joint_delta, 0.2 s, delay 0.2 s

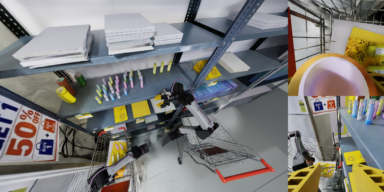R joints 12 66 84 -48 -65 -27, 217 -27 418, 18 96 -22, 98 -18 -2, 46. L joints 104 153 55 23 6 21, -69 558 -243, 3 27 -96, 99 -13 0, 65. Camera -81 194 970, 56 -22 -80, -37 -93 0

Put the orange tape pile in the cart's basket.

L482610656323454484459
